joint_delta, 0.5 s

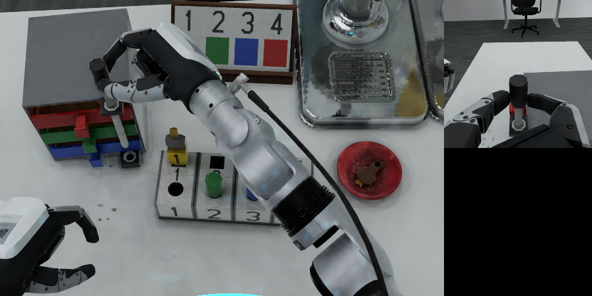R joints -56 -4 33 25 4 29 5, 421 170 233, -11 95 -29, 99 11 -4, 19, tips 11 115 167, 7 155 175, -1 112 105, -22 117 102, -41 128 102. L joints 54 68 20 -23 5 -19 1, 218 187 131, 3 -70 -71, 99 -6 9, 28, tips 14 111 163, 20 161 176, 17 111 102, 38 117 97, 57 126 94. Camera -18 -4 843, 48 3 -88, 2 -100 -3

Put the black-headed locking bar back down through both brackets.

R517510510554490425489481t500500500i500500500r500500500l500500500 L500500500500500500500506t500501500l500500500
